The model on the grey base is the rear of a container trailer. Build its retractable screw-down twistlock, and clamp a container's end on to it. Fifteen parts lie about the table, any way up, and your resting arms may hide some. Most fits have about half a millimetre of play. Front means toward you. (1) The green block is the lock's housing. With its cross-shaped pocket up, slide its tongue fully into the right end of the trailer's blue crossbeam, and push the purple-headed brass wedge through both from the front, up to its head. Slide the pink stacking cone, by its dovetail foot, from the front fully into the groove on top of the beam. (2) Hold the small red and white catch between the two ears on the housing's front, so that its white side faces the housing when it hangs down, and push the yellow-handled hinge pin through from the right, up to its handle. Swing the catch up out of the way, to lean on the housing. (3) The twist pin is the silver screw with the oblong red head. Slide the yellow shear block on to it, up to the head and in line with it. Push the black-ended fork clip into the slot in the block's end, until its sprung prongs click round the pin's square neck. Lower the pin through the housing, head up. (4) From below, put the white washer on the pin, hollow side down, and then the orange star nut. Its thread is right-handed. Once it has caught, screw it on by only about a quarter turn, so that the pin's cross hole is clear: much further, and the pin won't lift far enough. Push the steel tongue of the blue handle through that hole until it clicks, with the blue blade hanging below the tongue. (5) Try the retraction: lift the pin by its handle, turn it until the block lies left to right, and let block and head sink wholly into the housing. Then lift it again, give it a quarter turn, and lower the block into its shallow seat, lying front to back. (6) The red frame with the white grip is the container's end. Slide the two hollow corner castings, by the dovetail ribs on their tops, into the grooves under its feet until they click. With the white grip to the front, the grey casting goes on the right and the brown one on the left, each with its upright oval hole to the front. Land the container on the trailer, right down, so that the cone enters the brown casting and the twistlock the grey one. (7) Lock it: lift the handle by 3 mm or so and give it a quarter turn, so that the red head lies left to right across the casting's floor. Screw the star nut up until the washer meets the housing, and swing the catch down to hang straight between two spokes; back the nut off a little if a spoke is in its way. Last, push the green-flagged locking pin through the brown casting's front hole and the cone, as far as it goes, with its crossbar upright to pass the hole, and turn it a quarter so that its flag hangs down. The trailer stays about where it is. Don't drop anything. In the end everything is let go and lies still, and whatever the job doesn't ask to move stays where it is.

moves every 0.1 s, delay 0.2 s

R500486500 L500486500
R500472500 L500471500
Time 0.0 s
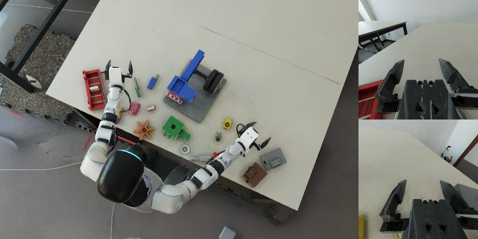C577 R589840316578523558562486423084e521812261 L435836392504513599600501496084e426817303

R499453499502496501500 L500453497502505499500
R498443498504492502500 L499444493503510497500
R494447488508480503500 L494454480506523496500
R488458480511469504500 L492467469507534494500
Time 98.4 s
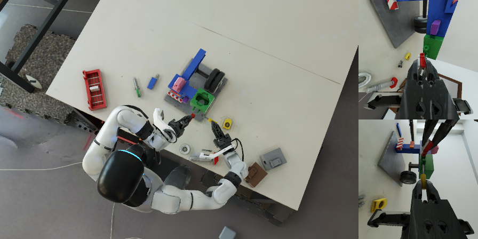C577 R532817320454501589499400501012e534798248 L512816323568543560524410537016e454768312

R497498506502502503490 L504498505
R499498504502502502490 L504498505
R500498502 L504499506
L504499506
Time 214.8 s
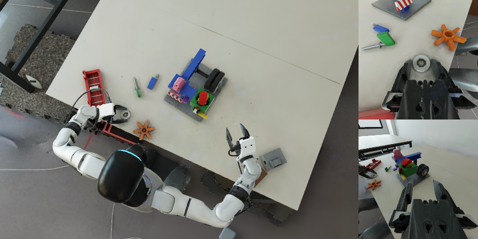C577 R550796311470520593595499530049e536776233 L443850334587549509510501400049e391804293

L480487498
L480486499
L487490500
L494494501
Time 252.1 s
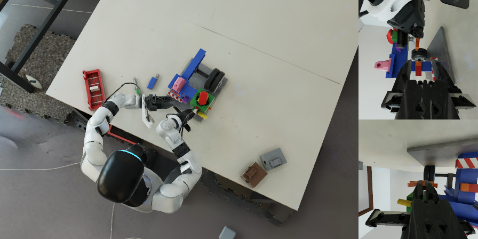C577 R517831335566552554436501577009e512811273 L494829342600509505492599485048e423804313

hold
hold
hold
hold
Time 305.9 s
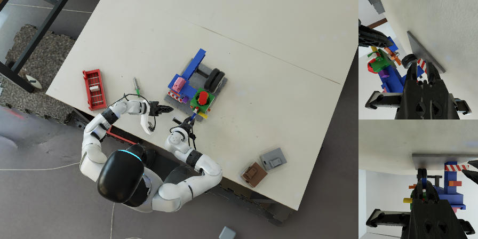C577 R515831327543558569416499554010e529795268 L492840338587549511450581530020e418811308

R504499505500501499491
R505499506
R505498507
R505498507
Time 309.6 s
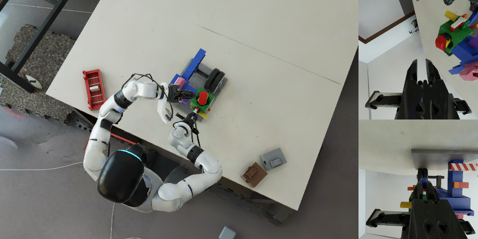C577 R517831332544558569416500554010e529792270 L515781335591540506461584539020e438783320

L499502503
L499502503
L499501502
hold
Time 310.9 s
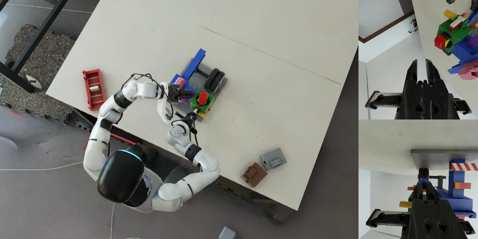C577 R517832332551558564422500562010e526794273 L515782336591540506460583538020e437783320

R498500503500515501491
R498500503500515501491
R498501503500515501491
R498501503500515500491
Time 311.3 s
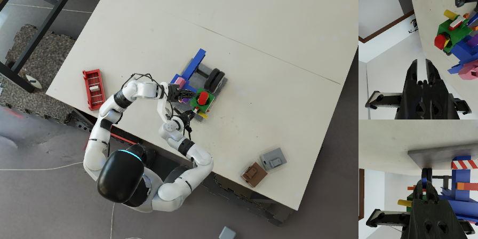C577 R515831334560558555432500573010e520795278 L515782336591541506460583538020e437783320

R499502503500516500491
R500503501500511500491
R502503500500505500491
R501502499
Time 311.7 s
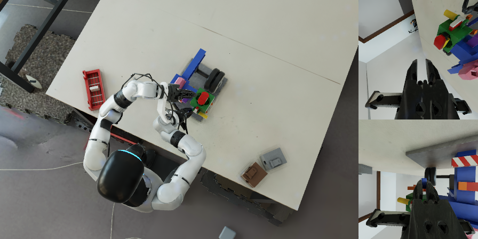C577 R514831335568559544446499584010e514790285 L515782336591541506460583538020e437783320

hold
hold
R501498499
R501495499500501500491
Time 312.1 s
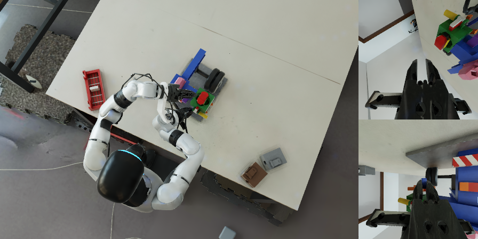C577 R515831335569559543448498586010e512789286 L515782336591541506460583538020e437783320

R500495500
R500495500
R500495500
R500495500e498489503
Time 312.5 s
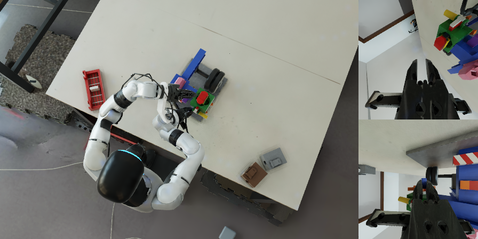C577 R515830335569559542449499586010e512787287 L515782336591541506460583538020e437783320

R500497500e498491503
hold
hold
R500498501
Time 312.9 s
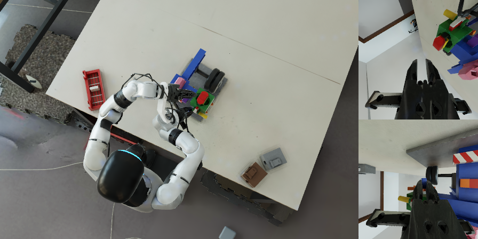C577 R515830335569559542449499586010e512785288 L515782336591541506460583538020e437783320

R500498501
R500498501
R500498501
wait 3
R501499499500496499490
R503499498500491499490
R503499497500488499490
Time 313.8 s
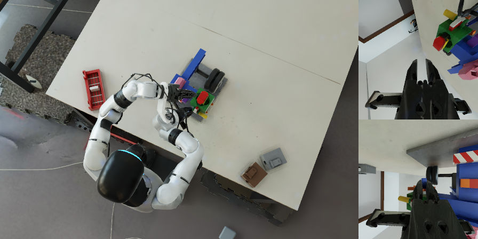C577 R515829335569559542449499586010e512785287 L515782336591541506460583538020e437783320

R503499497500487499490
R503500497500487499490e511486495
R503500497500487500490e510485495
R503500497500488500490
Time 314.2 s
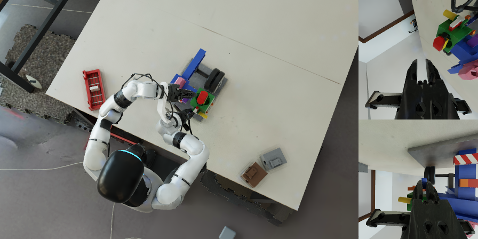C577 R516829334563559551438500578010e516783285 L515782336591541506460583538020e437783320

R502500497501488501490
R502500498501492500490
R501500499500496500490
hold
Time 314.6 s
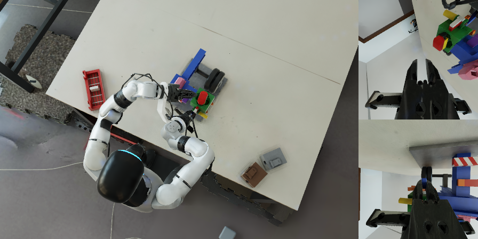C577 R517829333554559560426500567010e520779283 L515782336591541506460583538020e437783320

hold
hold
hold
R501500499500497500490
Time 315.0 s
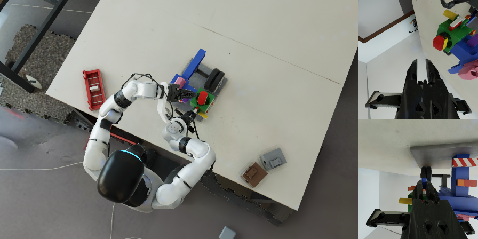C577 R517829333554559560425500567010e521779282 L515782336591541506460583538020e437783320

R502499498500493499490
R503500497500491499490
R503500497500490499490
R504500497500487499490
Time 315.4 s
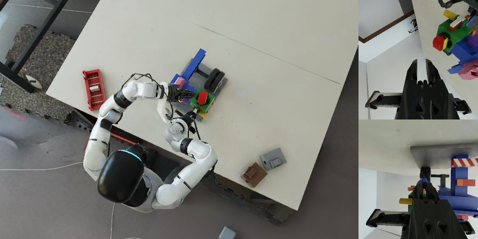C577 R517829332550559564421500562010e523778280 L515782336591541506460583538020e437783320

R504500497499484498490
R505500497499482498490
R505500497500482499490
R505500498500482499490
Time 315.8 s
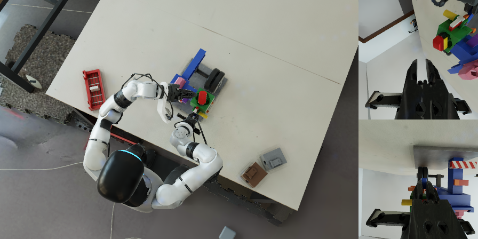C577 R519829331538559571412501547010e527775275 L515782336591541506460583538020e437783320

R505500498500482499490
R506500499500482499490
R506500499500482499490
R506500500500482499490
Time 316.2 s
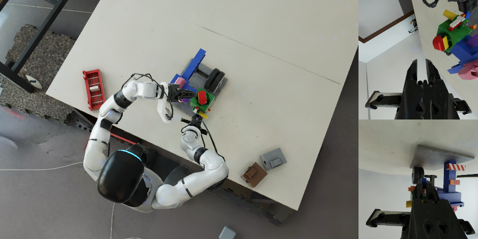C577 R521829330522560577404501526010e531772269 L515782336591541506460583538020e437783320

R505500500500482499490
R506500500500482499490
R506500500500482499490
R506500501500482499490
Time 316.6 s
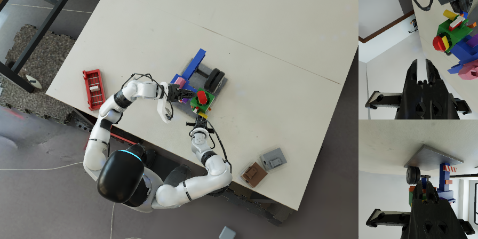C577 R523829330505560580400502505010e533770264 L515782336591541506460583538020e437783320

R506500502499482499490
R507499502499482499490
R507499502500482500490
R508499502500483500490
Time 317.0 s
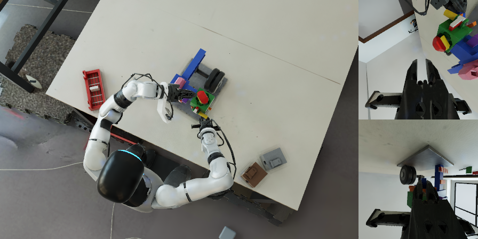C577 R525829330487561578402502482010e534769263 L515782336591541506460583538020e437783320

R508500503500483500490
R507500504500483500490
R507499504501483500490
R507498504501483500490
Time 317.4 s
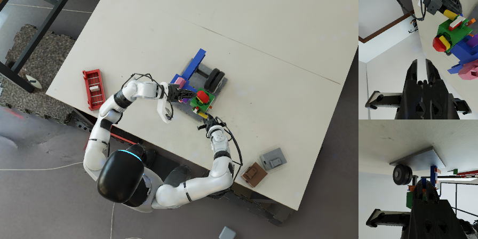C577 R527829331472562574407502464010e534770264 L515782336591541506460583538020e437783320

R507498504501483500490
R505498503501489500490
R504498502501495500490
hold
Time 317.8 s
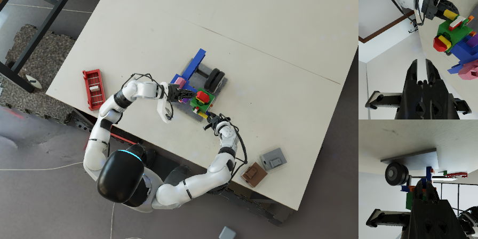C577 R529829332457562566418502443010e533775267 L515782336591541506460583538020e437783320

hold
hold
hold
hold
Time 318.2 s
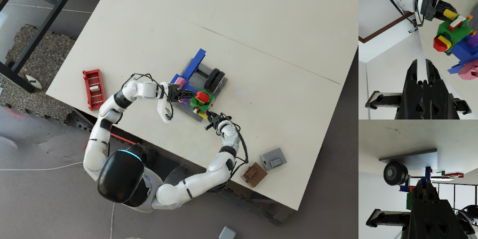C577 R529829332456562565419502442010e533776268 L515782336591541506460583538020e437783320

hold
hold
hold
hold
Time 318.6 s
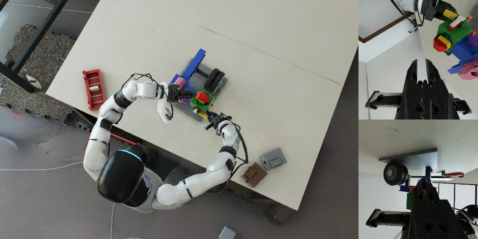C577 R529829332455561565419502442010e532776268 L515782336591541506460583538020e437783320

R500499501500499499490
R499499502500497498490
R499499502500497498490
hold
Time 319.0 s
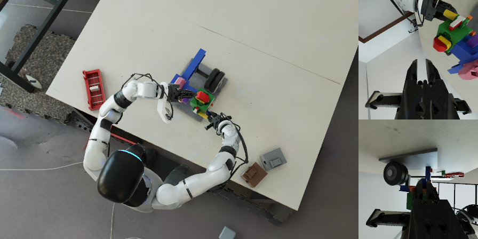C577 R529829332455562565419502441010e532776268 L515782336591541506460583538020e437783320

R500503500
R500506500
R500505500
R500507499
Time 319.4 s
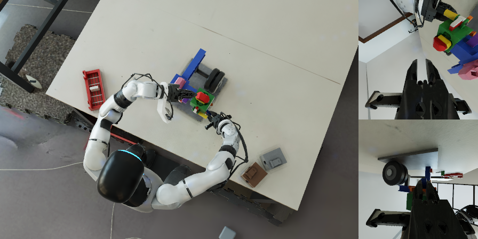C577 R529829332455562564420503440010e532777269 L515782336591541506460583538020e437783320

R499509499
R499509499
R500509499
R500511499
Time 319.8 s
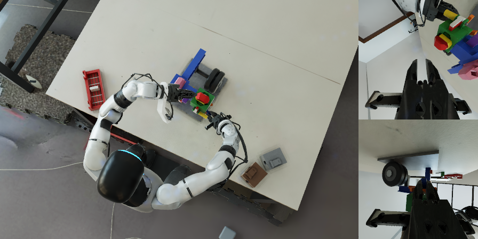C577 R529831333454561565420504440010e532779269 L515782336591541506460583538020e437783320

R500500500500500500490
hold
hold
hold
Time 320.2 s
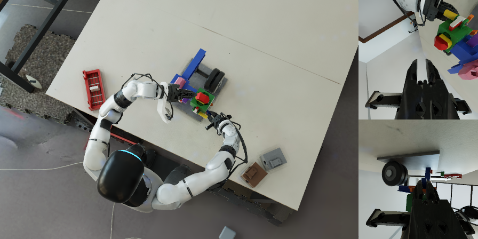C577 R529831333454560565421505439010e532779269 L515782336591541506460583538020e437783320

hold
R499501498500499499490
R498501497
R498501497
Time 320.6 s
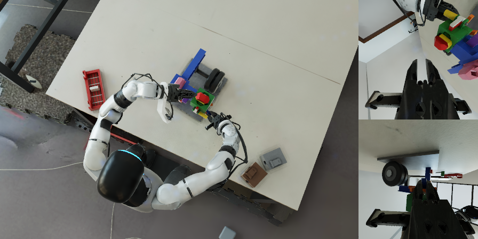C577 R529831333454560565420504440010e532779269 L515782336591541506460583538020e437783320

R498501497
R499505497
R499508498
R499508498
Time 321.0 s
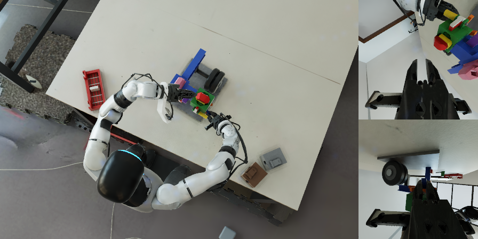C577 R529830333454560566420505440010e532779269 L515782336591541506460583538020e437783320

R499510498
R499512498
R499512498
R499509498
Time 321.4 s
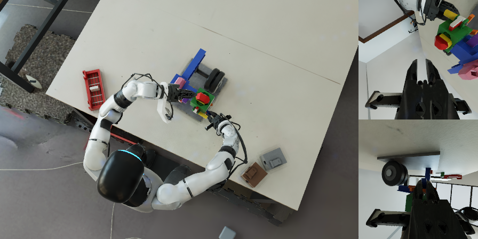C577 R529832333454560566421506439010e532780269 L515782336591541506460583538020e437783320

R500509499
R500509498
R500510498
R500513498
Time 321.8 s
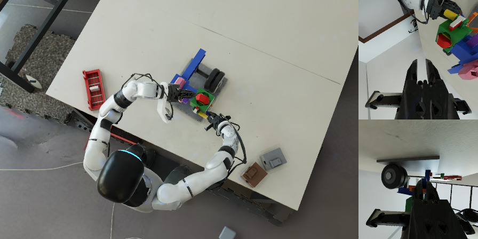C577 R529834333454559566421506439010e531783270 L515782336591541506460583538020e437783320

R500513497
R500500500500500500490
R500500500
hold
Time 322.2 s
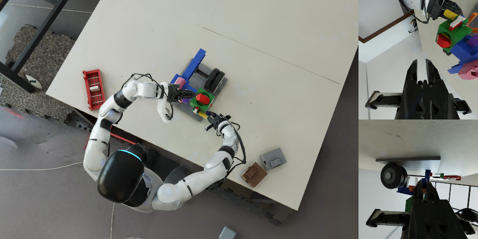C577 R529834333453558566422507438010e531784270 L515782336591541506460583538020e437783320

hold
hold
R500504498
R500506497500501500490
R500506497
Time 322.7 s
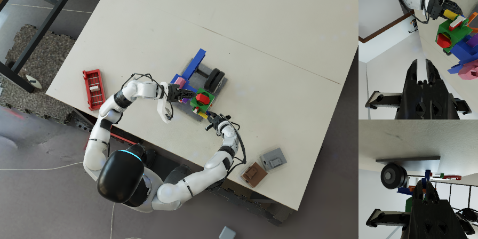C577 R529834333453558566422507438010e531784270 L515782336591541506460583538020e437783320

R500508496499502500491
R499510496499503500490
R499512496498503500490
R499514496498503500490
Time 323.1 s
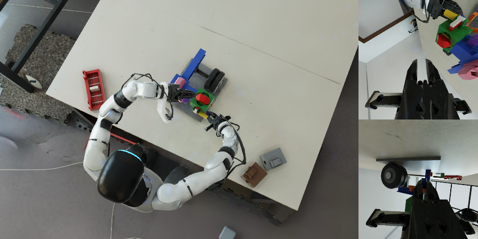C577 R529835333454557568421508440010e531784270 L515782336591541506460583538020e437783320

R500500500500500500490
R500500500
hold
hold
